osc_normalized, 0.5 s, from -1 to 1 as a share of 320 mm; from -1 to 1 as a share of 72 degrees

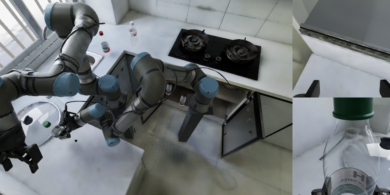R -298 577 864, -29 87 -39, 95 31 0, 55. L -530 435 1175, -57 0 -82, 0 100 0, 87. Camera -563 1 1723, 52 7 -85, 7 -100 -4

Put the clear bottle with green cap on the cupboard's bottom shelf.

[0.080, -0.212, 0.077, 0.000, -0.001, -0.116, 0.66, 0.000, 0.000, 0.000, 0.000, 0.000, 0.000, -0.99]
